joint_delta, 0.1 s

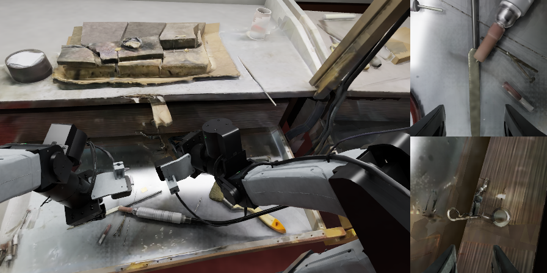R joints 23 93 30 33 -12 -93, 358 -40 128, 70 53 -48, 43 23 87, 30. L joints -10 95 48 -40 9 66, 256 156 59, 2 -16 -99, -97 -23 2, 47. Camera 46 -5 615, 55 -20 -81, -21 -97 10

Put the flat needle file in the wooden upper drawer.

R500500500501500500499 L501505493513498499499
